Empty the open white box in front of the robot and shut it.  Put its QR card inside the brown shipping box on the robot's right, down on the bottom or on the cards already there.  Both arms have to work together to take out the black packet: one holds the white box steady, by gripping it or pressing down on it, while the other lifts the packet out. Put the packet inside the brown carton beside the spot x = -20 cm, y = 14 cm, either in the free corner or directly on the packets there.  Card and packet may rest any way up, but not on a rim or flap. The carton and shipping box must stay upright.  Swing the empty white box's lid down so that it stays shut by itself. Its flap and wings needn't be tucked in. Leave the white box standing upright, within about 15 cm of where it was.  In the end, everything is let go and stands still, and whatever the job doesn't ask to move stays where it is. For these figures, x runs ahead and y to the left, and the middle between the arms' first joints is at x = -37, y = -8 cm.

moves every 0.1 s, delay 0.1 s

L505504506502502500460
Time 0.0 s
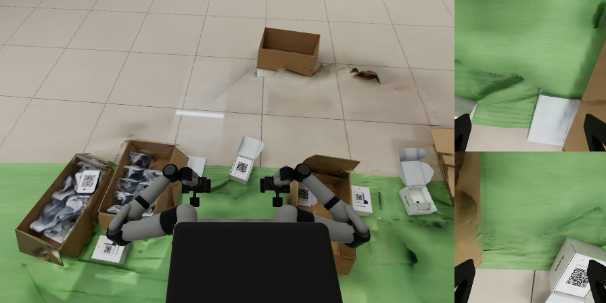C560 R553782354499600500400499503089e612725292 L462785354500600498400500497089e402728295

L508509512503503500460
L514514519505504500460e512516515
L517515524506505499475e514514518
L526516533509508498491
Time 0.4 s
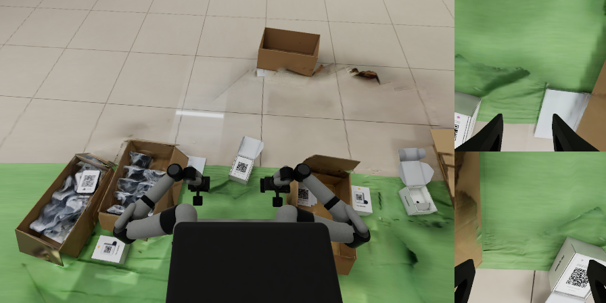C560 R553782354499600500400499503089e612725292 L467789358500600503400500502034e406734298

L531521540510509498500
L537525539510510497500e534530526
L537525539510510497500e534525524
L535521541511511497500
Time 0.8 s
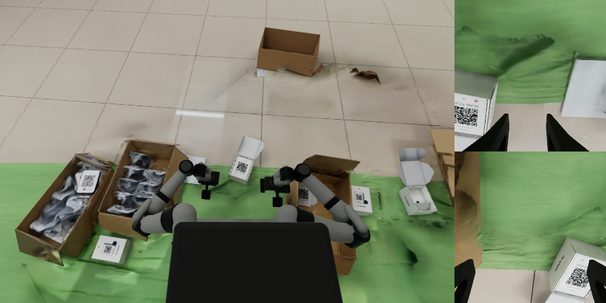C560 R553782354499600500400499503089e612725292 L478799374504598517401501514029e418746307

L536522539510510497500
L537524537509510497500
L538526536509510496500
L533521529507508496500e524500517
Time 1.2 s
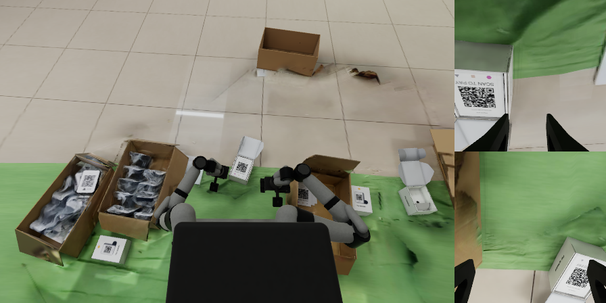C560 R553782354499600500400499503089e612725292 L491808391509594532404500528029e435756314

L525516521505506498500e506484519
L513509519505505500500
L503506520505502501500
L507505511503502500500
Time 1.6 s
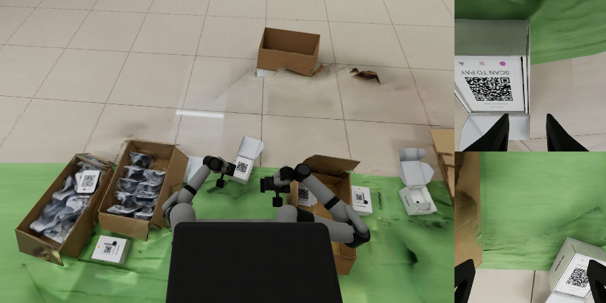C560 R553782354499600500400499503089e612725292 L500815400515591538407500536029e441755320

L509505504e498486510
L503504502e495487508
L496499503
L491501503
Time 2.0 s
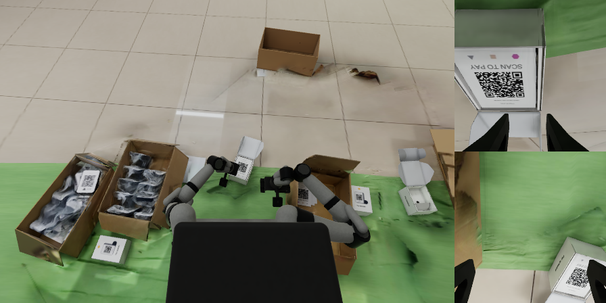C560 R553782354499600500400499503089e612725292 L505816401517590539408501538029e442751323

L493503501
L494502501
L495502501
L496502501
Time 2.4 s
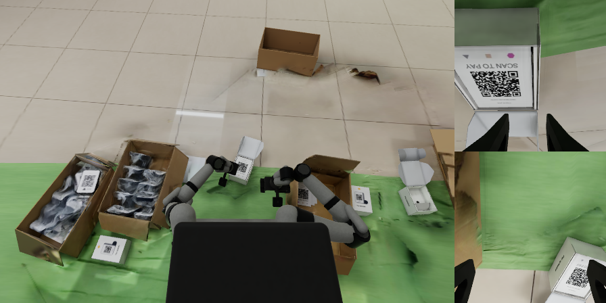C560 R553782354499600500400499503089e612725292 L504816401517591539408501538029e442751323

L497501501
hold
hold
hold
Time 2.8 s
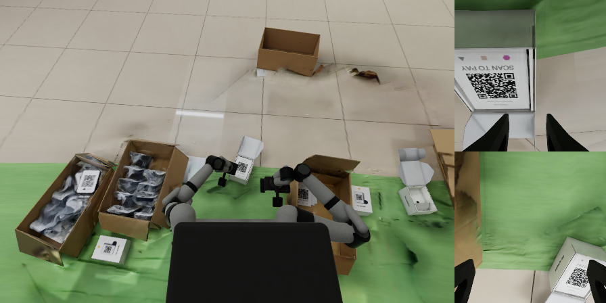C560 R553782354499600500400499503089e612725292 L503816401516591539407500538029e441751323

hold
L500502501
L500503502
L502504502
L504503502e498490506
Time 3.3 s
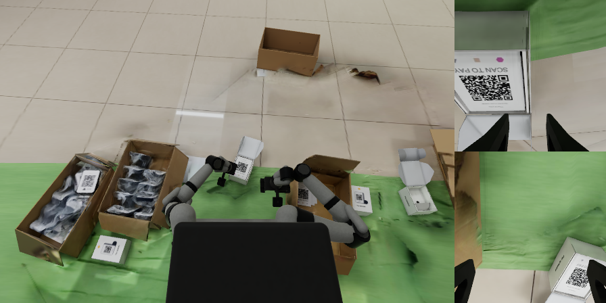C560 R553782354499600500400499503089e612725292 L501817402515591539407499537029e441750324

L506501501e497488507
L505500500
L500503501
L502506498
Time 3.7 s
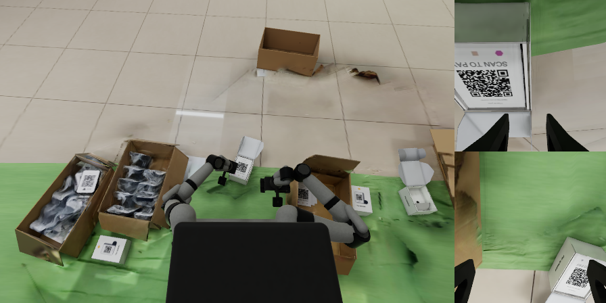C560 R553782354499600500400499503089e612725292 L502817404515590540407500537029e441747326

L504506499
L505504498e499492505
L507503499e500490506
L505501501
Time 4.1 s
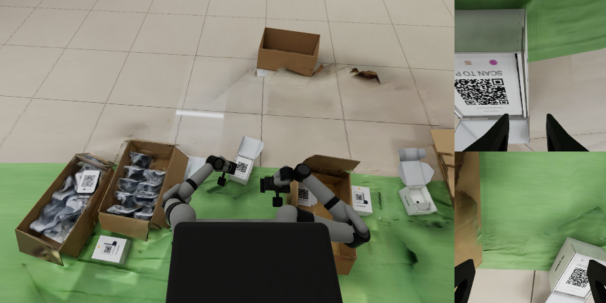C560 R553782354499600500400499503089e612725292 L502820404515591540407499537029e442746327

L502503502
L504504500500500499500
L506502500
L507503500e502493505
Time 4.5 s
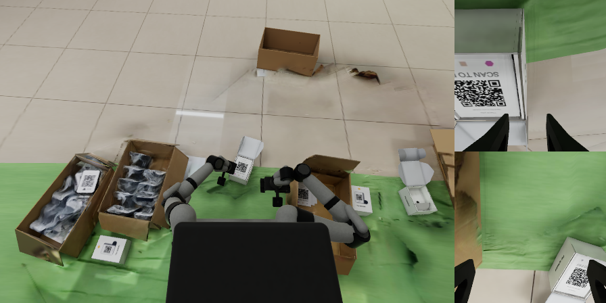C560 R553782354499600500400499503089e612725292 L501821405515590540407499536029e442745328

L506504500e503491506
L506502500
L507501502
L508503499
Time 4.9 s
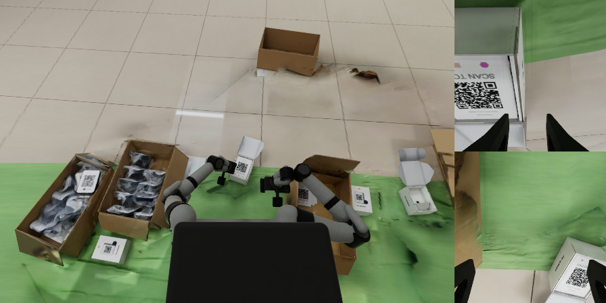C560 R553782354499600500400499503089e612725292 L501822406514590540407499536029e443743329

L507503499
L506503499
L506504500e504493505
L506504500500500499500e505492506
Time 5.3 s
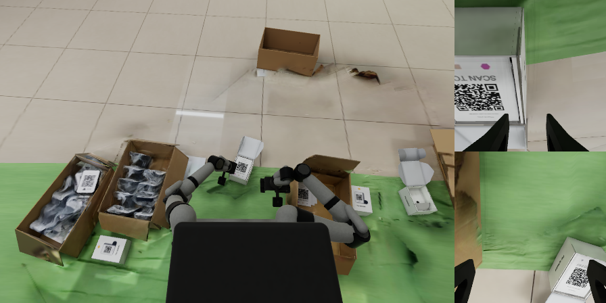C560 R553782354499600500400499503089e612725292 L502824407515590540407499536029e444743330

L507501500
L508500501
L507503499
L507504499
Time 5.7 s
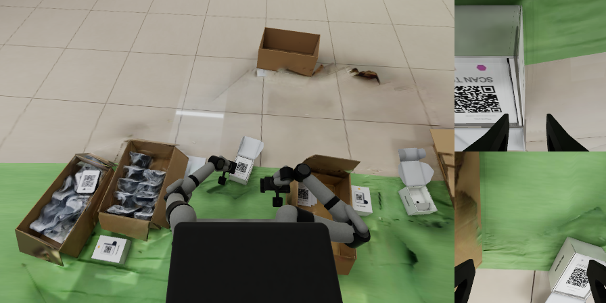C560 R553782354499600500400499503089e612725292 L502825408515590540406499535029e445741331

L506505500
L507503500e506494505
L507503500e506493505
L507501501
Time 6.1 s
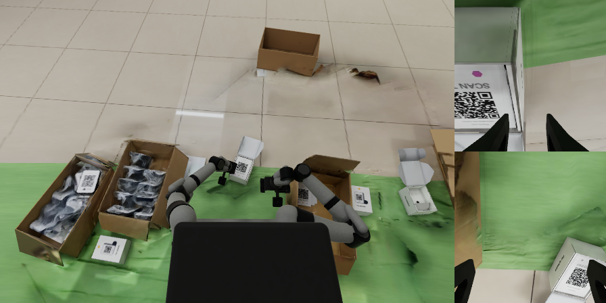C560 R553782354499600500400499503089e612725292 L502827408514590541406499535029e447740332

L507502501
L507504500500500499500
L506503499
L507503498e506495504
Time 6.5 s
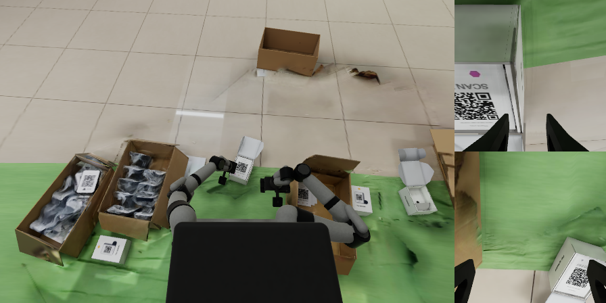C560 R553782354499600500400499503089e612725292 L502828409514590541406499535029e449739333

L506505498e507495504
L506504499
L508502501
L507502499
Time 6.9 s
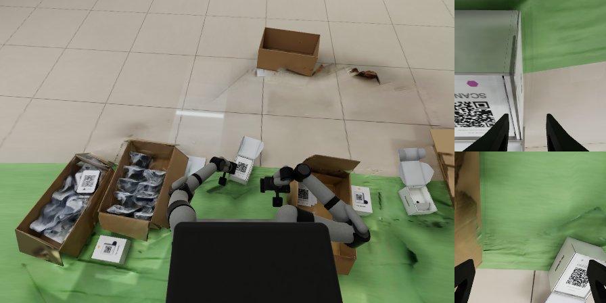C560 R553782354499600500400499503089e612725292 L502830409514590540406499534029e450738334

L506502499
L505504499
L506504499e508496503
L506505498e508495504
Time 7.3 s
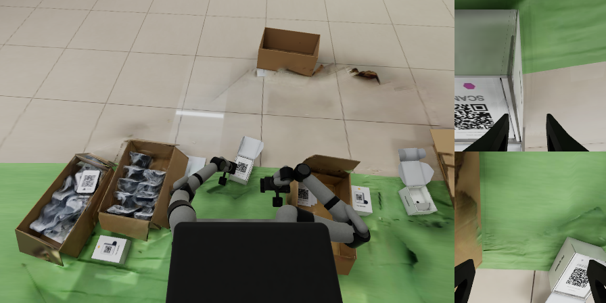C560 R553782354499600500400499503089e612725292 L502831410514590541406499535029e452738334

L507502497
L508501499
L508503498
L507505497
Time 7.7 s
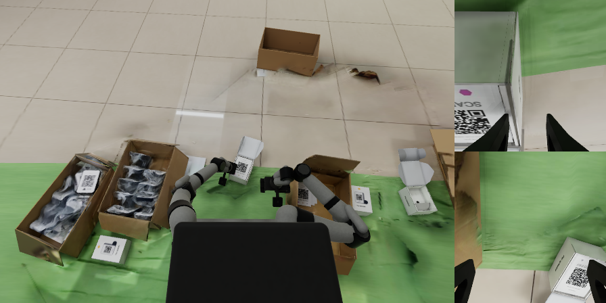C560 R553782354499600500400499503089e612725292 L502832410514590541406499534029e453737335

L506504498
L506506496
L506506496
L506506497e510496503
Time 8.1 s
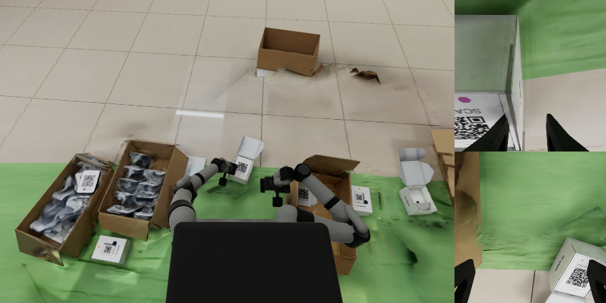C560 R553782354499600500400499503089e612725292 L502834410514590541406499535029e455737335

L506505498e511495504
L508503498
L509501500
L507503498
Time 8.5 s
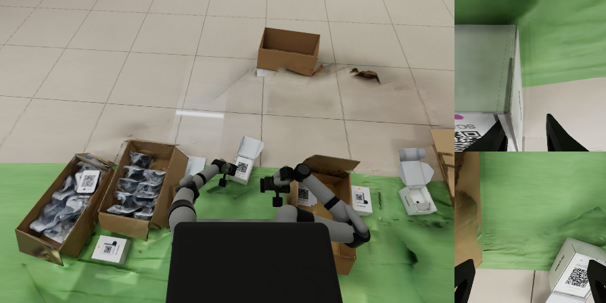C560 R553782354499600500400499503089e612725292 L502836409514590541406499535029e458737336

L506504498
L506503498
L507502497e506499501
L507501498e506498501
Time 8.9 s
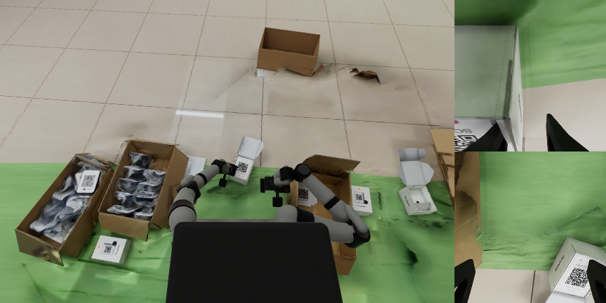C560 R553782354499600500400499503089e612725292 L502837410514590541406499535029e459737336

L507500498
L507499499
L507499498
L506499498
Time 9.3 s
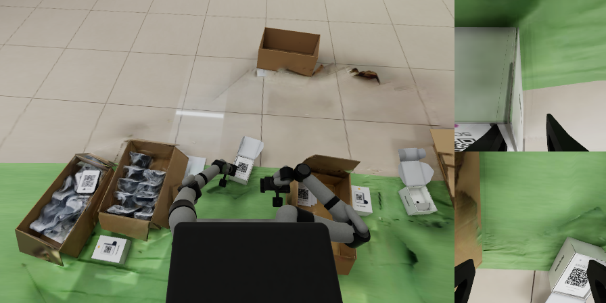C560 R553782354499600500400499503089e612725292 L502838409514590541406499534029e460736336

L504500498
L504500499
L504500499
L503500499
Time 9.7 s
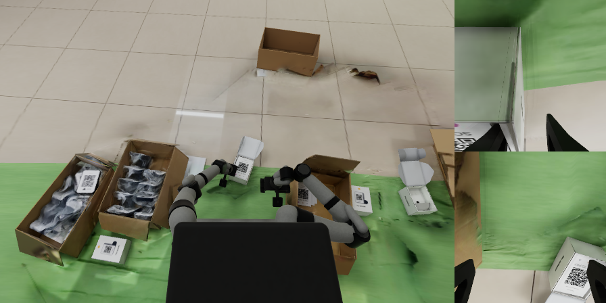C560 R553782354499600500400499503089e612725292 L503837409514590541406499535029e460736336

hold
hold
hold
L499495500
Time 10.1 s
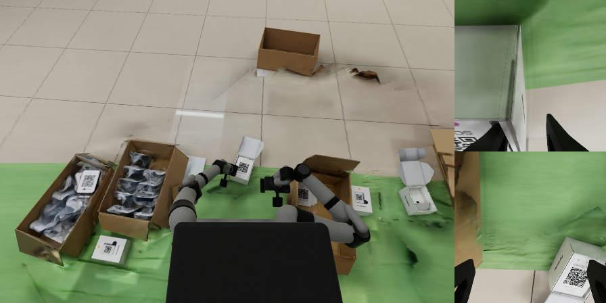C560 R553782354499600500400499503089e612725292 L504837409515590541406500535029e460736336

L499489500
L498484502
L494484503
L493492501499499503514
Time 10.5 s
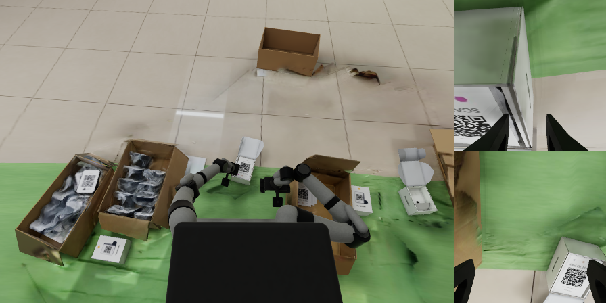C560 R553782354499600500400499503089e612725292 L507832409518590541407502536029e457735336

L493498499499499503514
L495500499500499502508
L496500499
L495500499
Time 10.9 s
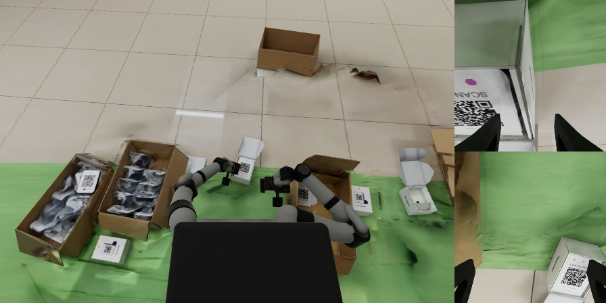C560 R553782354499600500400499503089e612725292 L508830409518590540407502536042e456734337

L495500499
L496500499
L495500500
L494501501
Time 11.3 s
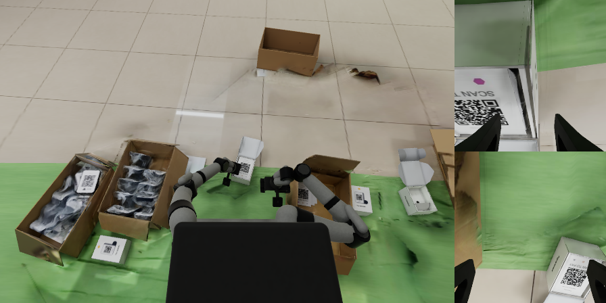C560 R553782354499600500400499503089e612725292 L509830408518590540407502536042e456734337

L493501501
L493501501
L493501501
L493501501
L494501501
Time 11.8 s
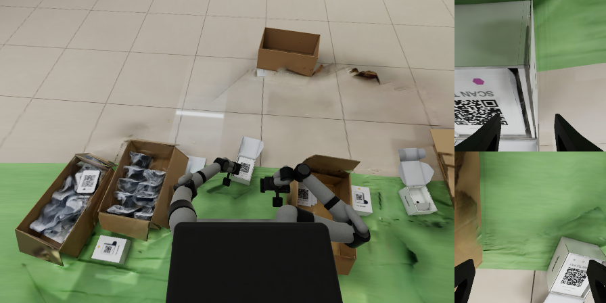C560 R553782354499600500400499503089e612725292 L508830408517590540406502535042e455734337

L496500501
L498500500
L498500501
hold
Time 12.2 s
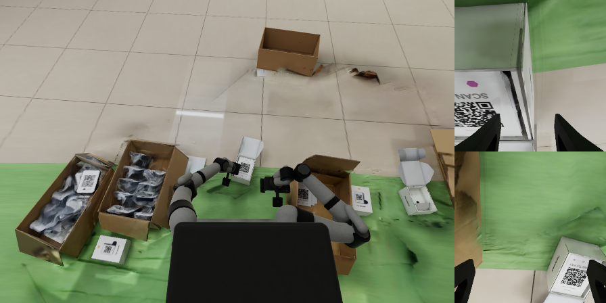C560 R553782354499600500400499503089e612725292 L507830408516590540406501535042e455734337

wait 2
L502501500499498500500
L502503501499496500500
L502505502500495500500
L505506500500496499500
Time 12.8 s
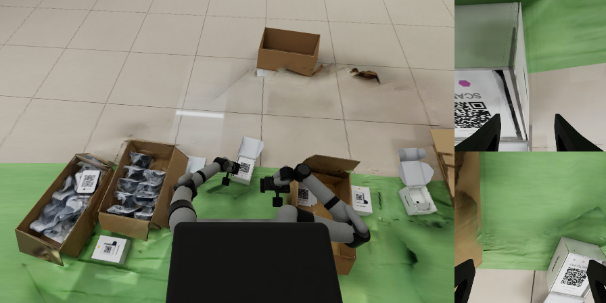C560 R553782354499600500400499503089e612725292 L506831409513590541405499533042e456734337

L505506499500497499500
L503504501500497499500
L502503502
L502503502
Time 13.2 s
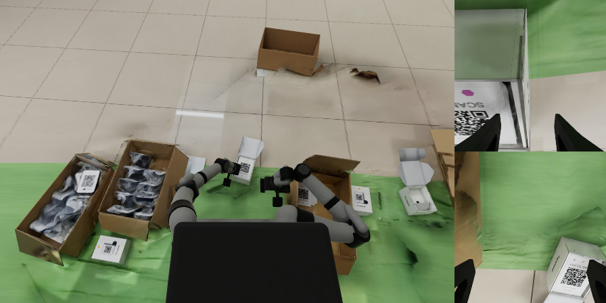C560 R553782354499600500400499503089e612725292 L507833408512591540405500530042e457735336

L502504501
L503504501
L504504502
L504505501
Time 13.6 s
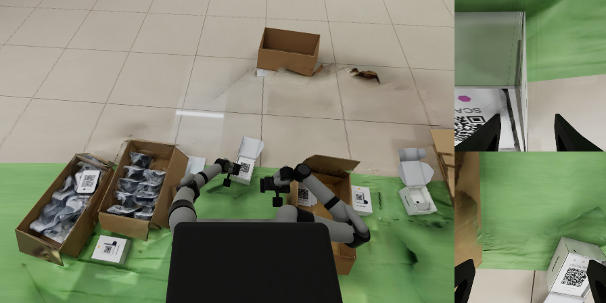C560 R553782354499600500400499503089e612725292 L507834409511591540404499529042e458735336

L500500500500500500500
L500500500
hold
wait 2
L502501499501500499488
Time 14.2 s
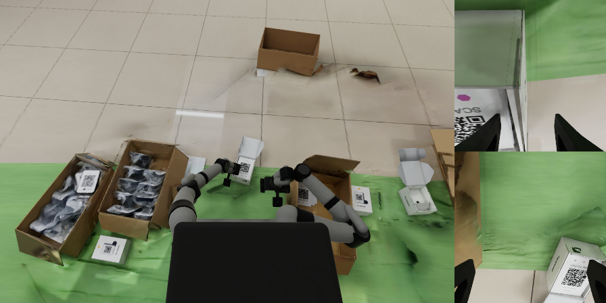C560 R553782354499600500400499503089e612725292 L507834409511591540404499529042e459736337

L503502498501499499488
L503500500501499499484
L500501499501500499491
L499501500501500499487
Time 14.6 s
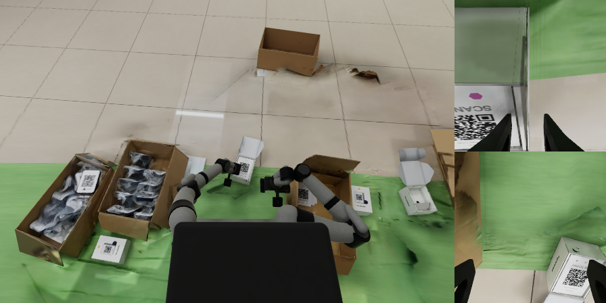C560 R553782354499600500400499503089e612725292 L507834409512591541404500529022e459736336

L500502500500500500492
L502502500500500499493
L501503499
L499504499500500500491
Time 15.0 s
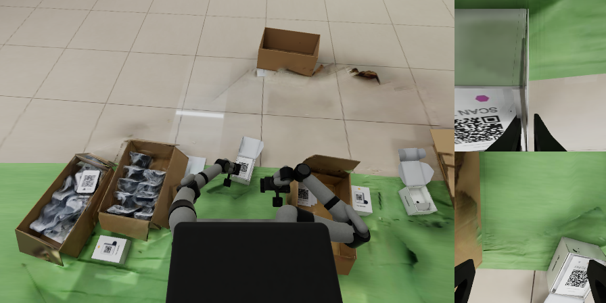C560 R553782354499600500400499503089e612725292 L507834409512590541404500529008e459736336

L498504500500499500493
L497504500
L497504499
L498504499
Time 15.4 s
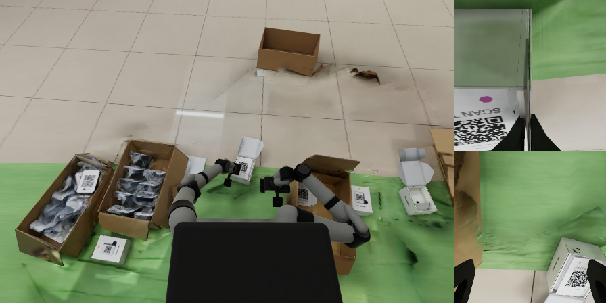C560 R553782354499600500400499503089e612725292 L508834409513590541404500529004e459736336

L499503499
L499503499
L499503499
L499503499
L499503499
L499503499
L499503499
R497504503500500502460 L498503496
R493509506501500504460 L497503492500498500497
R491515510502501507460e496508504 L494503488500496500497
R487518511501501509471e496508504 L493503484500496500497
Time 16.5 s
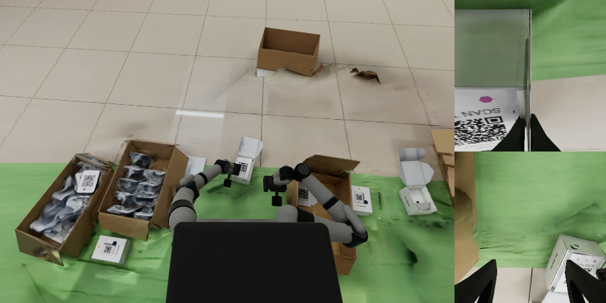C560 R551784356495600501400495503046e610728293 L507834408512590542404500527004e456736336

R486522516502501510487 L491503480500495500497
R481523522504501513500 L489503477499495500497
R477528520503501515500 L489503475499494500497
R477529520503501515500 L488503475500494500497
